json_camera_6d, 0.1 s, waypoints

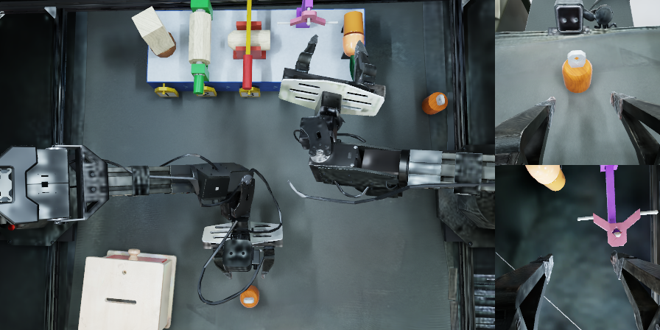R 141 -189 644, 19 -85 50, -98 -20 3, 60. L -2 218 815, 5 90 43, -100 3 6, 57. Camera 868, -6 -8 -99
{"right": {"position": [0.141, -0.189, 0.644], "rotation": [-0.074, 0.491, 0.868, -0.980, -0.198, 0.028], "gripper": 0.060}, "left": {"position": [-0.002, 0.218, 0.815], "rotation": [-0.040, 0.434, -0.900, -0.998, 0.031, 0.059], "gripper": 0.057}}

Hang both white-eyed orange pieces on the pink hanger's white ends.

{"right": {"position": [0.234, -0.166, 0.687], "rotation": [-0.447, 0.507, 0.737, -0.756, -0.654, -0.009], "gripper": 0.061}, "left": {"position": [0.003, 0.222, 0.807], "rotation": [-0.048, 0.436, -0.899, -0.997, 0.034, 0.069], "gripper": 0.058}}
